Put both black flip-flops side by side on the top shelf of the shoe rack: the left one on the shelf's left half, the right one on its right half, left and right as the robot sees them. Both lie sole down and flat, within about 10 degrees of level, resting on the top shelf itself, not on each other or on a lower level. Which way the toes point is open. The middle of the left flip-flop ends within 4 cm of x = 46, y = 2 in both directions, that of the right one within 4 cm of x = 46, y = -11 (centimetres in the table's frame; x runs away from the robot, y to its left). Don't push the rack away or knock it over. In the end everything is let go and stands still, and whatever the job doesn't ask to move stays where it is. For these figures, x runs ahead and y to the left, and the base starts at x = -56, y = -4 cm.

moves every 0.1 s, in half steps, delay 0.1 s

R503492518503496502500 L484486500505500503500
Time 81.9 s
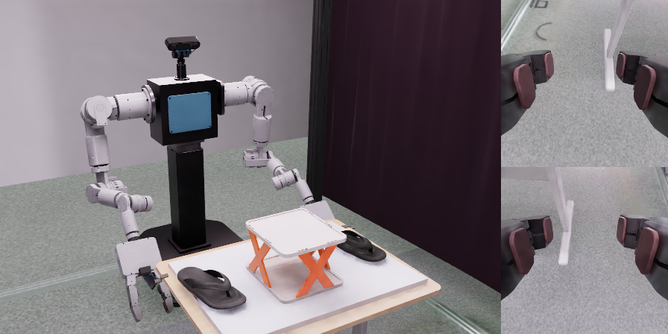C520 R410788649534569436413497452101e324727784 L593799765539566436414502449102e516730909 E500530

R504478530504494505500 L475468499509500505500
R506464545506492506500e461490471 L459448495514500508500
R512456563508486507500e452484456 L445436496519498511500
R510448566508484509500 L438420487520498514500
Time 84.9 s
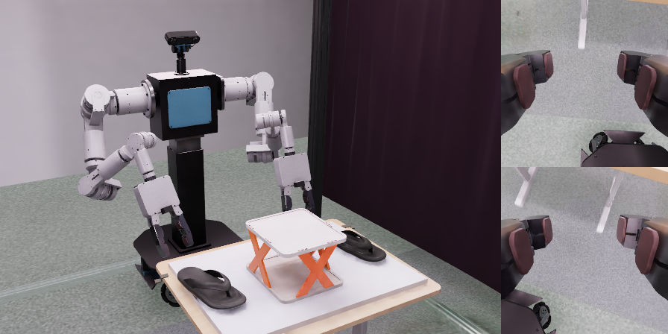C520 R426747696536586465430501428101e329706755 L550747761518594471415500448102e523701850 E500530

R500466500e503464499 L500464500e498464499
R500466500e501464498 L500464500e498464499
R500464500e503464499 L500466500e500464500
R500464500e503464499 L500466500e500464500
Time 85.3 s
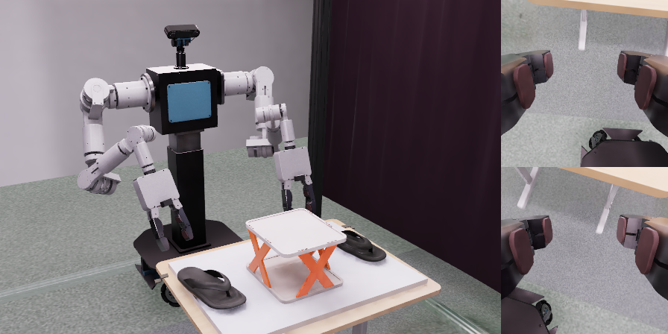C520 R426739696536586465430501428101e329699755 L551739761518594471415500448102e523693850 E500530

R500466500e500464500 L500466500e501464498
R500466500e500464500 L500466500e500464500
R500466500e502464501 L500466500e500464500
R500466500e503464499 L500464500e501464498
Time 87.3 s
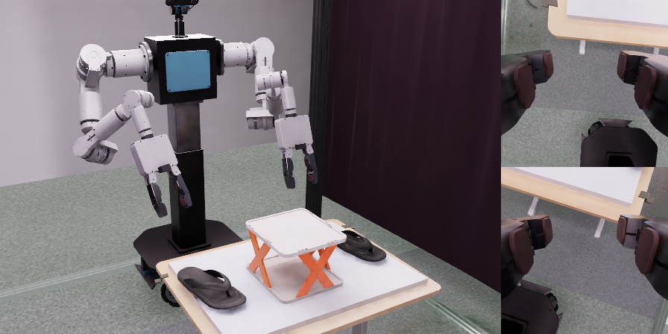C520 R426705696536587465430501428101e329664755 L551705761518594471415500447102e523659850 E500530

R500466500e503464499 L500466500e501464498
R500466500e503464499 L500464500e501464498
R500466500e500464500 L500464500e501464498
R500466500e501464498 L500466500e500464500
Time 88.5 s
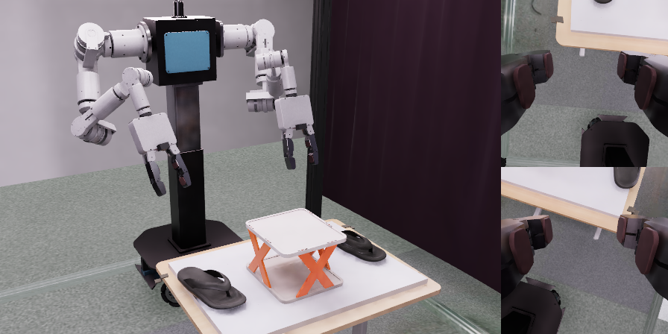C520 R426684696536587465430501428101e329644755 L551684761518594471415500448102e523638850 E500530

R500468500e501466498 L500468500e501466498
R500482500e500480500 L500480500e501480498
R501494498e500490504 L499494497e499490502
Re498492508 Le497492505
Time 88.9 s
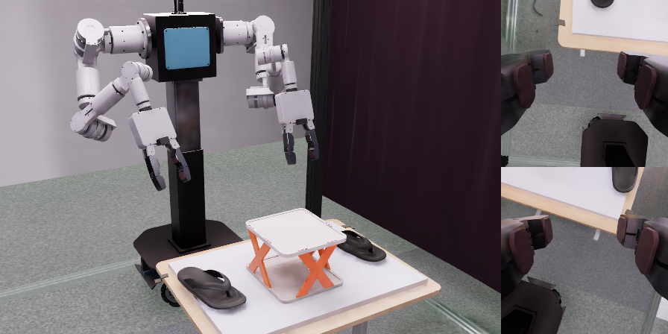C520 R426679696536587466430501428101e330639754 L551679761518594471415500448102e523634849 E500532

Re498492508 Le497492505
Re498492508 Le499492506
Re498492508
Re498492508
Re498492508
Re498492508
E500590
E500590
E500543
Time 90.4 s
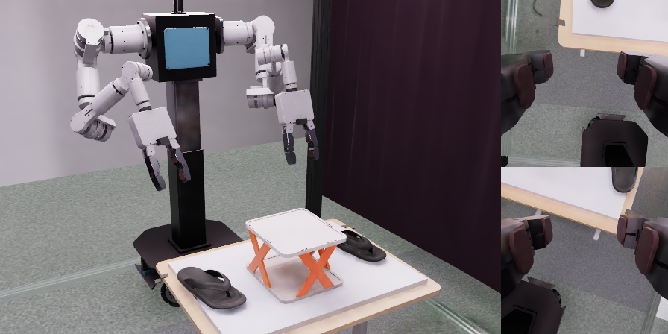C520 R426679696536587465430501428101e330639753 L551679761518594471415500448102e523634849 E500548

B518498500
B519497500
B519497500
B519497500
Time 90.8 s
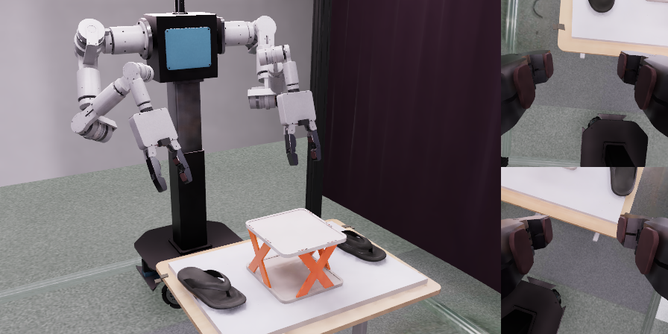C520 R428679692536587465430501428101e332639750 L553679757518594471415500448102e525634845 E500548

B519497500
B519497500
B520497500
B520497500
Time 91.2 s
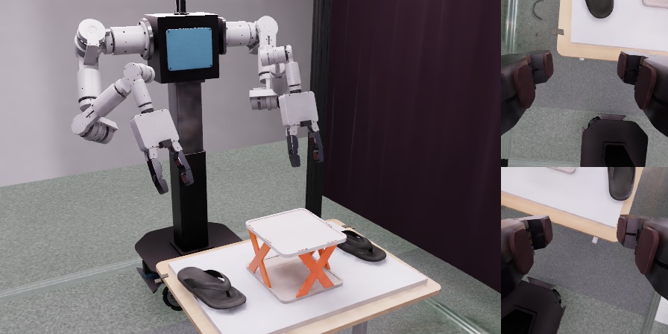C520 R430679687536587465430501428101e333639745 L555679753518594471415500448102e527634841 E500548

B520497500
B519497500
B519497500
B519498500
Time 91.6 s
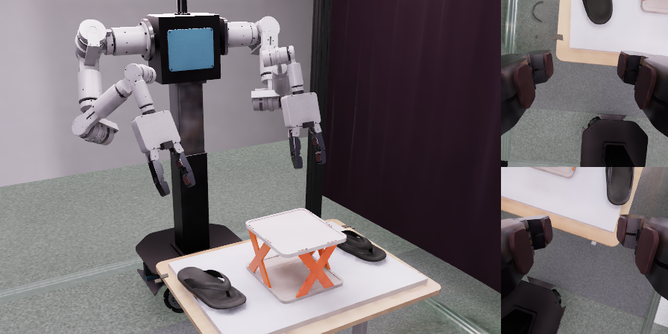C520 R432679683536587465430501428101e335639741 L557679748518594471415500448102e529634836 E500548

B519498500
B519497500
B519497500
B519497500
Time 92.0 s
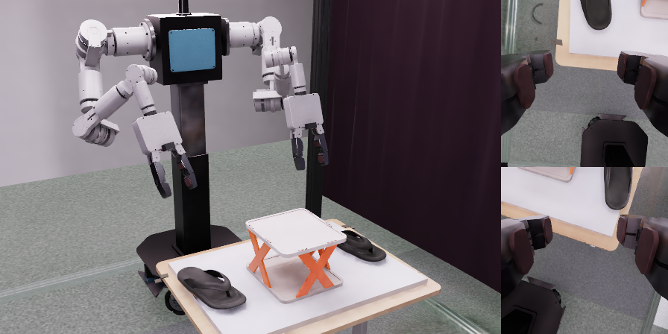C520 R434679678536587465430501428101e337639736 L559679744518594471415500448102e531634832 E500548

B519497500
B519497500
B520497500
B520497500
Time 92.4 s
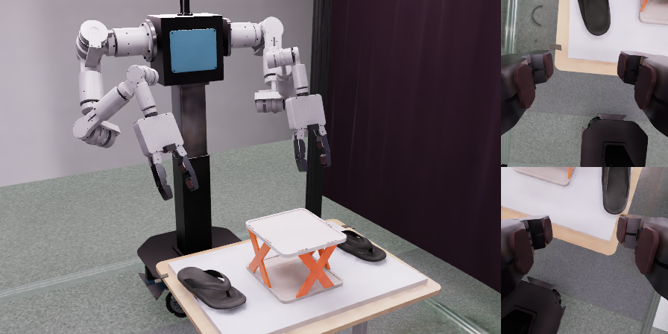C520 R436679673536587465430501428101e340639731 L561679739518594471415500448102e533634827 E500548

B520497500
B519497500
B519497500
B519497500
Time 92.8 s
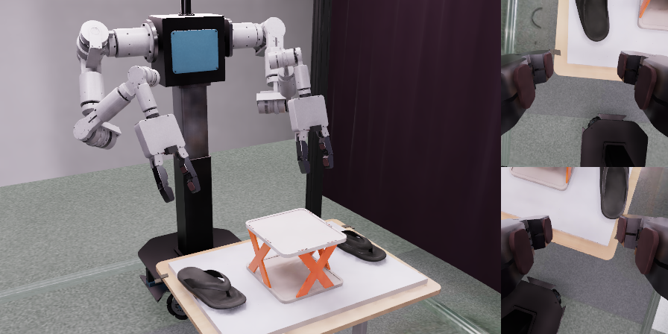C520 R438679669536587465430501428101e342639727 L563679734518594471415500448102e535634822 E500548

B519497500
B519497500
B519497500
B519498500
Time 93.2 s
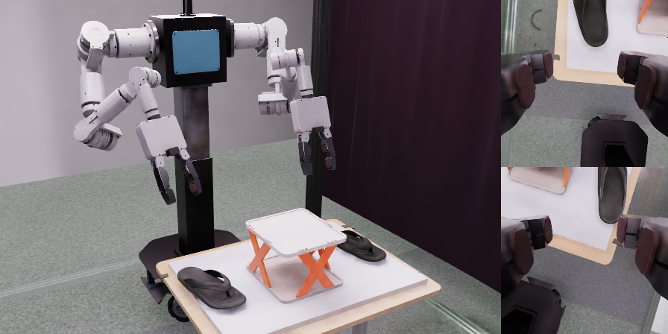C520 R440679665536587465430501428101e343639723 L564679730518594471415500448102e537634818 E500548

B519498500
B519498500
B519497500
B520497500
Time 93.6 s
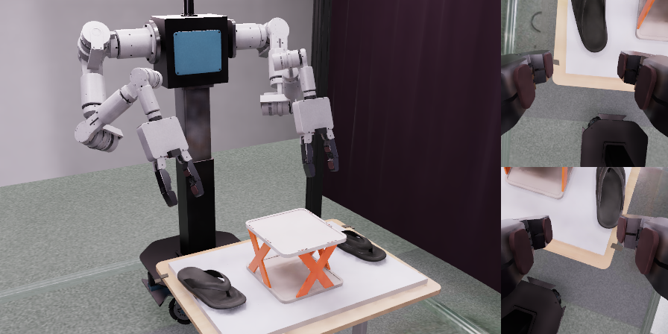C520 R442679661536587465430501428101e345639719 L567679726518594471415500448102e539634814 E500548

B520497500
B520497500
B519497500
B519497500
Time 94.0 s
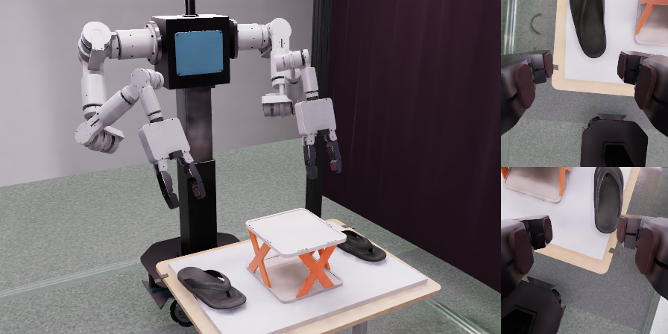C520 R444679655536587465430501428101e347639713 L569679721518594471415500448102e541634809 E500548

B519497500
B519497500
B519497500
B519497500
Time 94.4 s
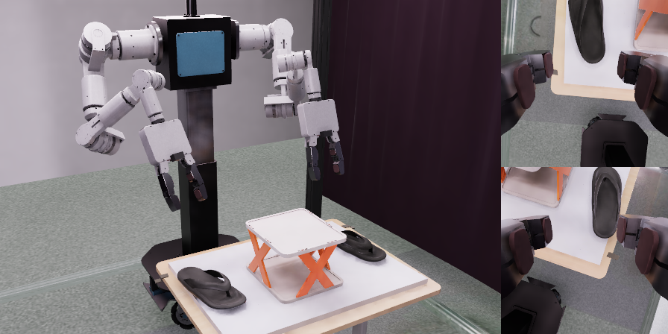C520 R446679652536587465430501428101e349639709 L570679717518594471415500448102e543634805 E500548

B519497500
B519497500
B519497500
B520497500
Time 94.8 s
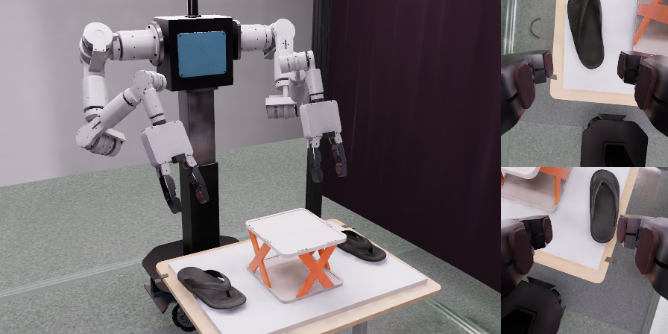C520 R448679647536587465430501428101e351639704 L573679712518594471415500448102e545634800 E500548

B520497500
B520497500
B519497500
B519497500
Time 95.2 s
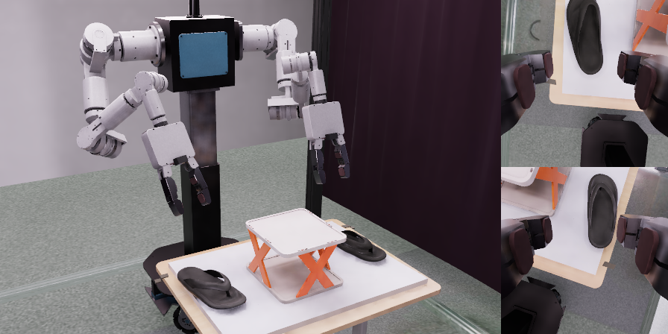C520 R449679642536587465430501428101e353639700 L574679708518594471415500448102e546634796 E500548

B519497500
B519498500
B519498500
B519498500
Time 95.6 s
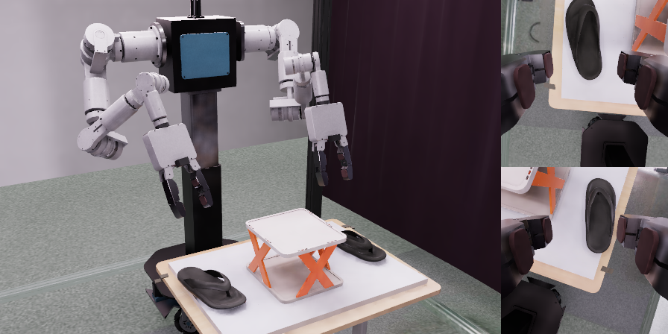C520 R451679638536587465430501428101e355639696 L576679703518594471415500448102e548634791 E500548

B519497500
B519497500
B520497500
B520497500
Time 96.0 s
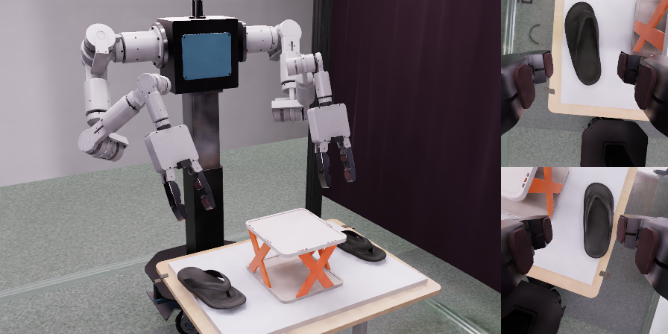C520 R453679634536587465430501428101e357639692 L578679699518594471415500448102e550634787 E500548

B520497500
B519497500
B519497500
B514498500
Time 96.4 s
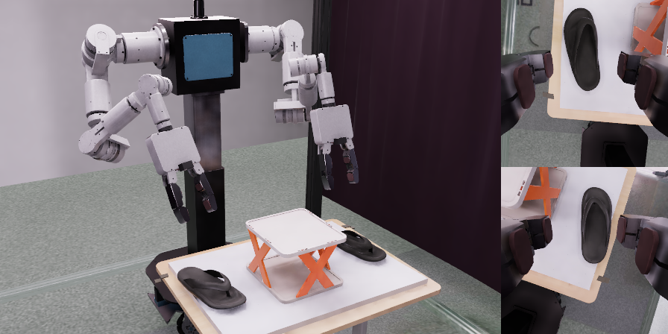C520 R455679629536587465430501428101e359639687 L580679694518594471415500448102e552634783 E500548

B509498500
B505499500
hold
hold
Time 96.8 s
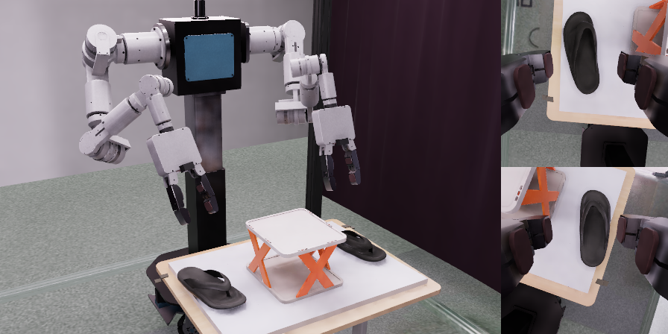C520 R456679627536587465430501428101e360639685 L581679692518594471415500448102e553634780 E500548

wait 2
R507514483 L509516489
R515526467497500498500 L516532477497500498500
R519546451496500495500 L524554470496500495500
R523564440496500495500e463496497 L528572463496502495500e535518539
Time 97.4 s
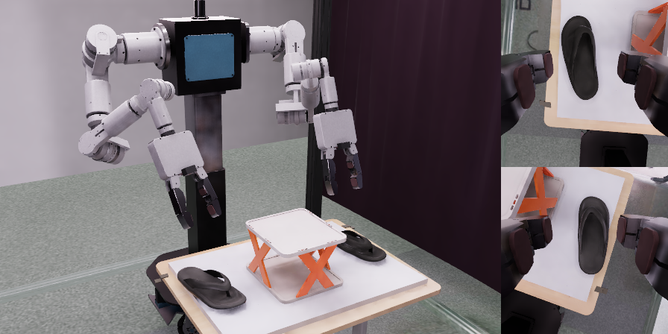C520 R461683620539585464431501428101e357640685 L584685686519593468415500448102e555636783 E500548

R521580440496502495500e458496497 L527586465493500496500e538524547
R515588442493502496500 L530594471494500494500
R512592459493500496500 L519594483496502495500
R509592473496500495500e463502511 L513588489496500495500
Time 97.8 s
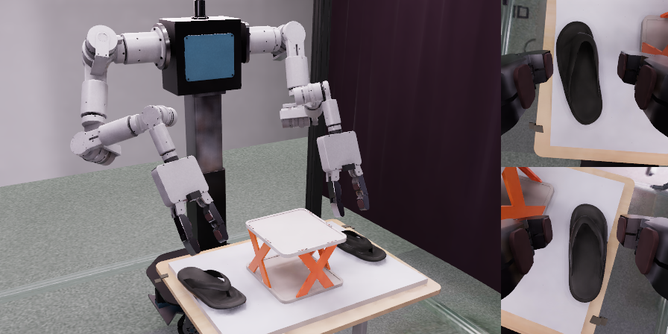C520 R466698608542581460430501429101e351640686 L588701679522591464414500448102e559641791 E500548

R502572485e464494498 L506568497495500497500
R494550490497500501500 L502548501
R499524495 L502524501e509504512
R499508502 L501506503e509500505
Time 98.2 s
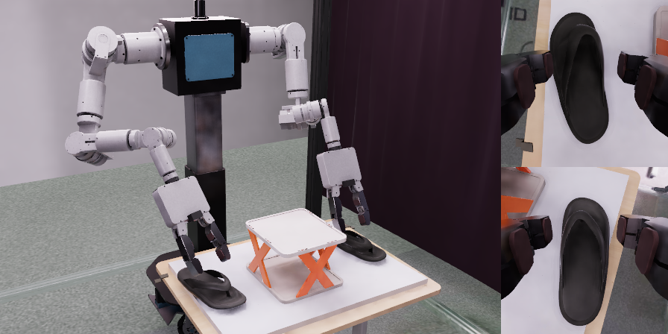C520 R467711605544579458430500428101e347641688 L590714678523589461414500448102e558645797 E500548

Re490496497
Re490496497
hold
hold
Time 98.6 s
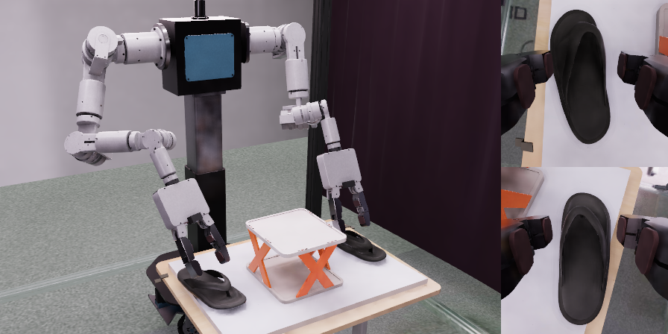C520 R466713606543580458430500428101e346641688 L590715678523589461414500448102e559645798 E500548

hold
R499514502499498497500 L502514501
R498528503 L503528502499500497500
R494536503 L502536504
R496536502e486492492 L501540503
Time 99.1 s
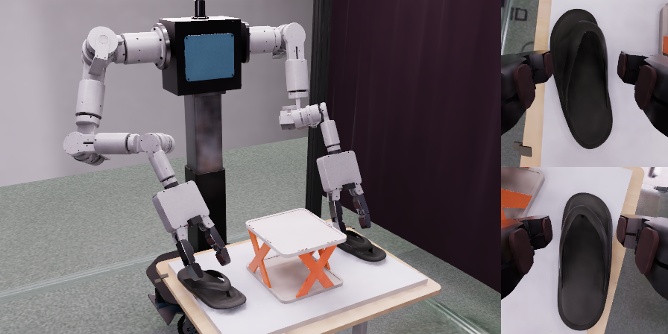C520 R467716605545579458431501428101e344641689 L590719678524589461414501448102e559646800 E500548

R497532501e486488488 L501536503
R494532499 L501532503
R498522499 L501524503
R498516499 L501516503
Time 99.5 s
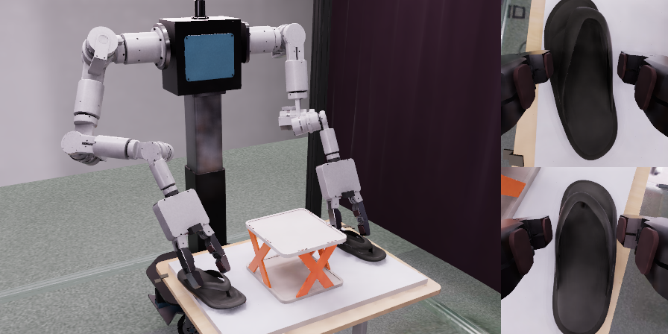C520 R467722606545579458431501428101e343640688 L590725678524589461414501448102e558647801 E500548

R500508500500500500472 L500510500500500500463
R500502500500500500472e495494493 L500504500500500500463
R500500500500500500495e495494493 L499500502500500500491
R498500499500500500508 L500498500500500500506
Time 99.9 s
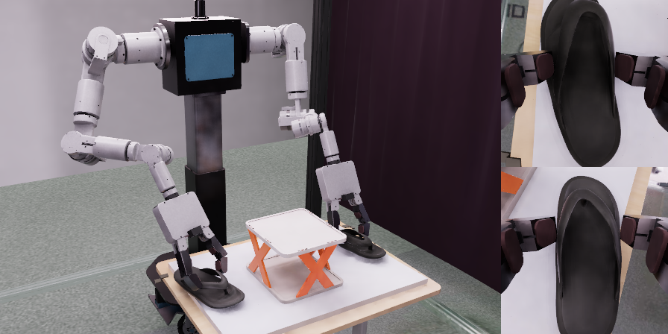C520 R467724606545579458431501428077e343640688 L590727678524589461414501448073e558647802 E500548

R498500499500500500508 L500500500500500500506
R497500501500500500507 L500500500500500500507
R500498500500500500507 L500500500500500500507
R500500500500500500506 L500500500500500500507
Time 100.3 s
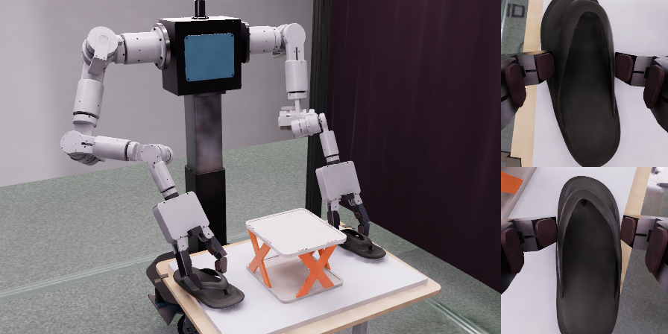C520 R466724606545579458431501428077e343640688 L590727678524589461414501448072e558647802 E500548

R499500502500500500506 L499500502500500500507
R500500500500500500506 L500498500500500500507
R500500500500500500506 L500500500500500500507
R498500499500500500507 L500500500500500500507
R500498500500500500507 L500500500500500500507
R500498500500500500506 L500498500500500500507
R500500500500500500506 L500498500500500500507
R500488500500502500482 L500478500500502500482
R500476500500502500482 L500458500500504500482
R503464499500502500484 L502430497500506500482
R503454499500504500484 L501410498500506500490
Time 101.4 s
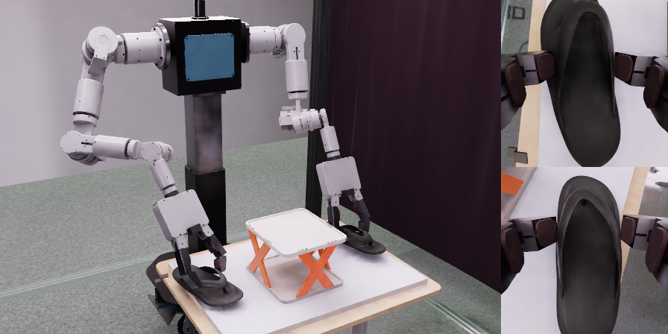C520 R466721607544579458430501429076e343640687 L590719679523589461413501451072e560646800 E500548

R504442498500508500484 L501398494498506499490
R505434499500510500490 L503394495498506499490
R510428499498510499490 L503390495497506501490
R510428499498510499490 L500390496499506502490
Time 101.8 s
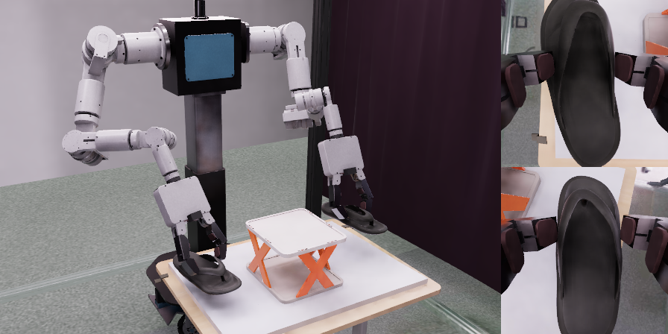C520 R465710606540580455426500433076e346639685 L590700679522589460411501454072e563641795 E500548

R510428499501510498490 L494392490500506500490
R511428497501510498490 L489392482498508499490
R515426495498512499490 L468408463498510499490
R515428495498512499490 L450424446498510499490
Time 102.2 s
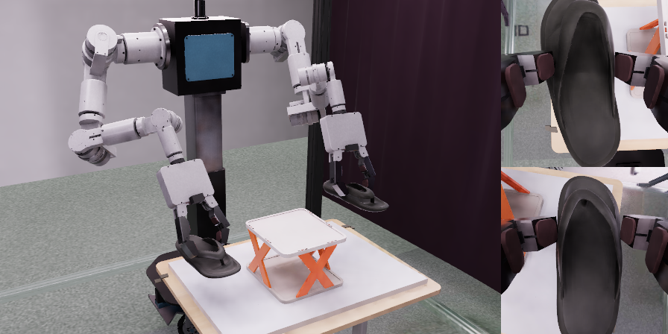C520 R467695605536580452420500440076e353637681 L589678677520589459409501459072e566633785 E500548

R519428495498510499490 L433456436498508499490
R520428493500512500490e564486489 L427480430500508500490
R523430492500512500490e566484490 L423494430500508500490
R525434493499510497490 L425498426498506499490e493460461
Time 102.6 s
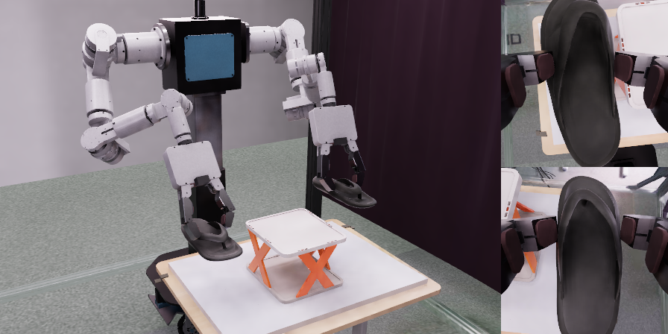C520 R470680604531580448415500448076e366633678 L575671663517589458406501465072e562624773 E500548

R520444493499508497490 L421504429500508500490e500452461
R517452494500508500490 L427500430501508498490
R515464495 L432512433501506498490
R514472496500502500490 L425520431500508500490e483454465
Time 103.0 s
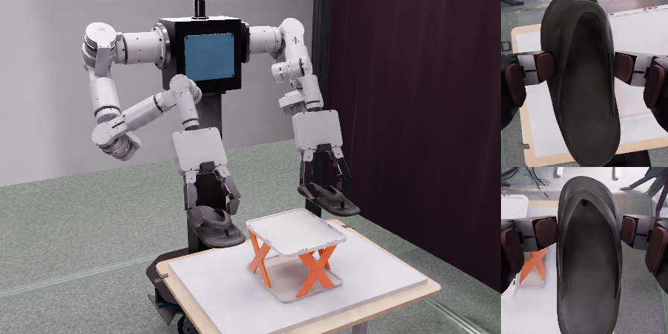C520 R473669602528579446412500453076e376629675 L559672647515589456405501470072e558616765 E500548

R505486499 L445538452e501464478
R503494499 L469544466
L484540484
L495530497e517498503
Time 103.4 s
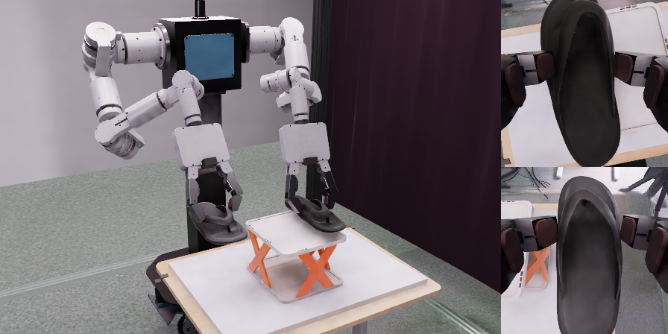C520 R474667602528579446411500454075e378627674 L548680637514589456404501473072e555610760 E500548

L500520500e524494502
Re503506506 L504514500
Re503506506 L503506499
hold
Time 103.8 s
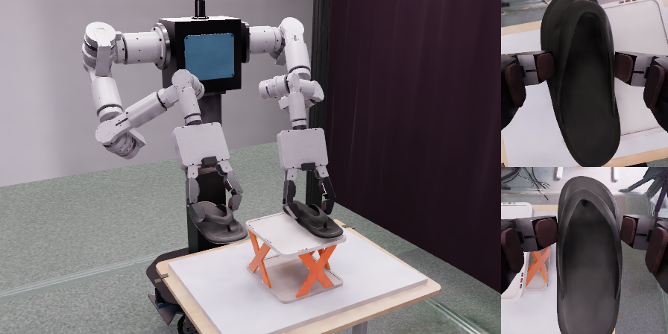C520 R475666601528579446411500454075e379627674 L547684637513589456404501473072e557610760 E500548

hold
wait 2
L500498500500502500540
L499496502500502500540
L500494500500500500531
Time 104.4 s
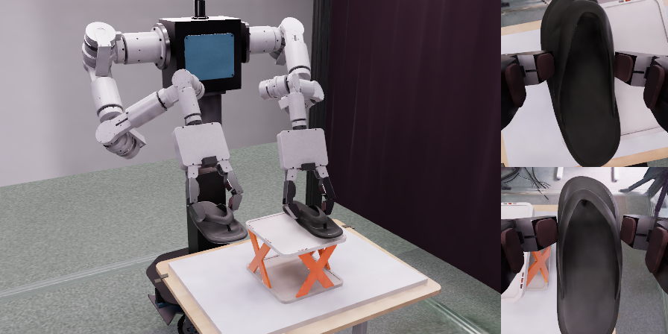C520 R475666602528579446411500454075e379627674 L546683637513589456404501474101e557609760 E500548

L500494500
L500496500500500500505e514492499
L500496500e514490499
L504480500
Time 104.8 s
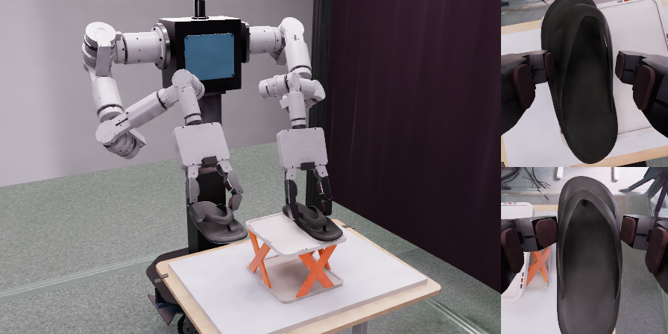C520 R475666602528579446411500454075e379627674 L546683637513589456404501473101e558608760 E500548

L502468501
R519502507 L499444497
R538502515 L499428497
R561502526 L515418511
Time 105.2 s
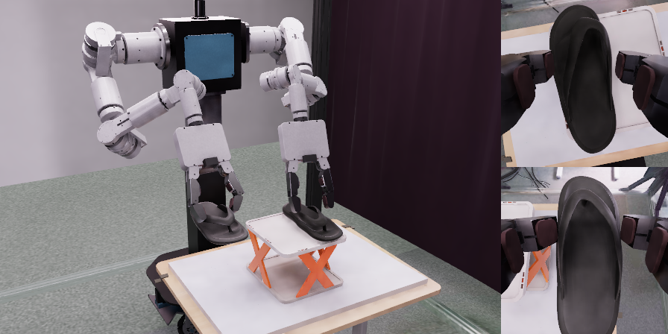C520 R476667602528580446411500455075e381627675 L547675637514589456404501473101e560605758 E500548

R580502533 L526414522
R591502538498500499490 L550440538
R595502539e574482528 L568468555e573510533
R596506541 L573486562e576518544
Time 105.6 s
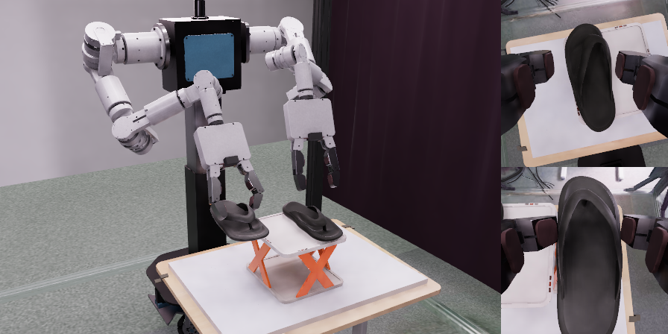C520 R493668609527579446410500456075e393624679 L553659643513589455404501474101e566601759 E500548

R596506541 L577492563
R593514539 L574494563
R589524537 L573494565
R566538529 L567494559
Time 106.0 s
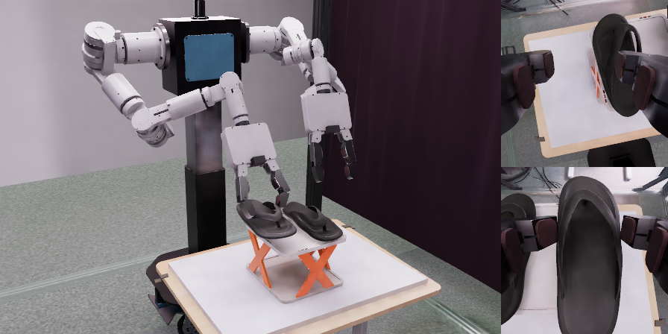C520 R516672619528579446411501455075e409619685 L571657659513589456404501473101e582606770 E500548

R543546518e517490510 L563494555
R520540509e502494497 L548496541
R504526500 L536498530
R499518497 L519498516e503512511
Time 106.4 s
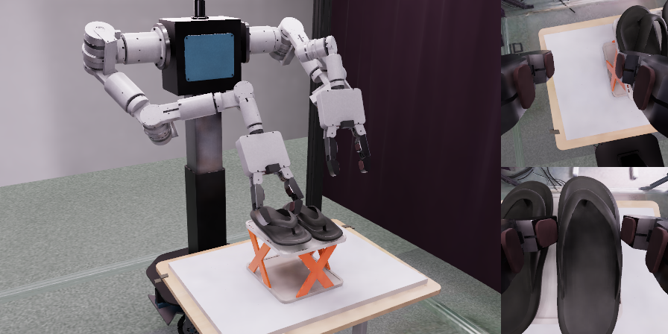C520 R523679622528579446411501454075e413617688 L583656669513589456404501473101e589609778 E500548

R498514499 L504500505e495510501
R500508500
Re494494490
Re494494490
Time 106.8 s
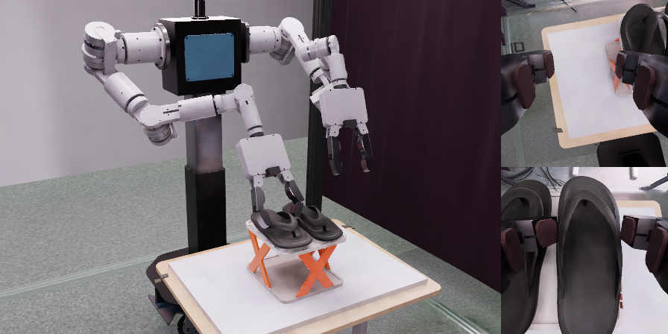C520 R523681622528579446411500454075e413617688 L584657670514589456404501472101e589610779 E500548

hold
hold
hold
R500498500499502497538
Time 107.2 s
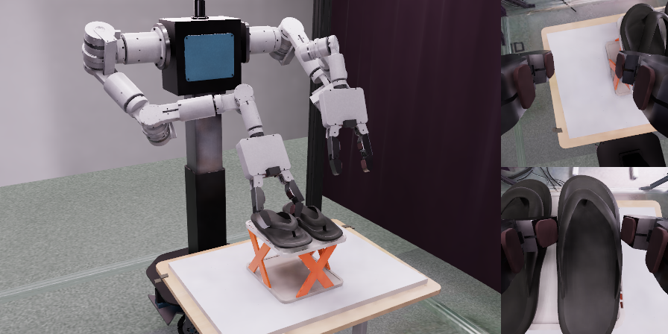C520 R523681622528579446411500454075e412617687 L584657670514589456404501472101e589610779 E500548

R499496502496502495538
R497496501491500495519
R499498502487500495500e473520494
R499500502483500493500e471522495
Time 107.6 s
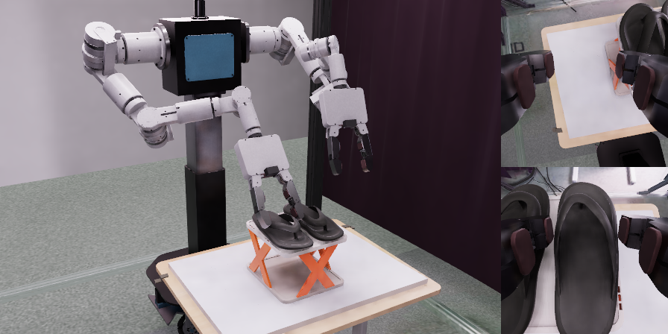C520 R523680621530575442410501456101e410620687 L584657670514589456404501472101e589610779 E500548

R497498501482498492500
R496502502486500492500
R498500503488500493500
R498484503495500497500
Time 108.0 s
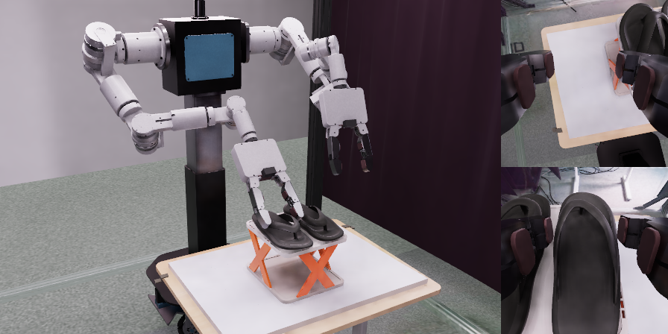C520 R522679621535565432410501455101e405624687 L584657670514589456404501472101e589610779 E500548

R499472502e503482483
R502444501e509472477
R501424498
R495412504
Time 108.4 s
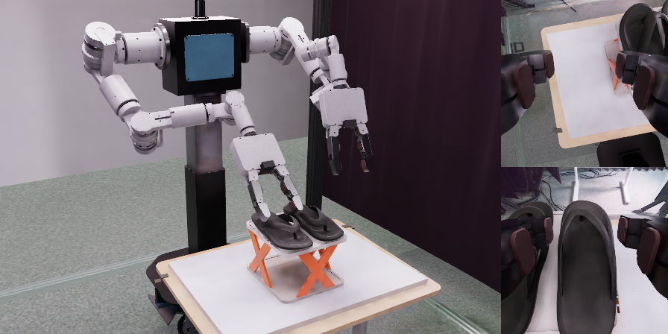C520 R521672622534565432410501456101e405622685 L584657670514589456404501473101e589610779 E500548

R486404508
R474416513
R467428518
R470448515
